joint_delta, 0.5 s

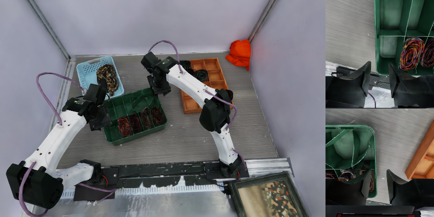R joints 41 128 124 -68 8 22, 365 -6 123, 31 9 -95, 30 -95 0, 36. L joints -17 68 57 -64 -11 -33, 205 260 126, 29 11 -95, 31 -95 -2, 36. Camera -104 8 873, 46 -3 -89, -5 -100 1

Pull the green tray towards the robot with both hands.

R508497469528502513501 L516491471528510520499
